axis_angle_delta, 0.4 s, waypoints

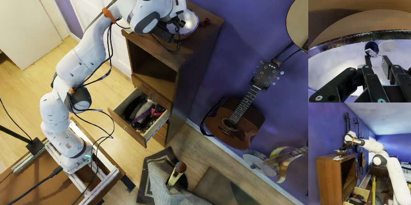R 748 -100 646, 61 4 -79, -6 100 0, 22. Camera 108 -554 1327, 33 31 -89, 69 -72 0

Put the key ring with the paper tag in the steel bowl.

position: 0.4 0.4 -0.2; rotation: -0.05 -0.66 0.75 0.7; gripper: 0.0
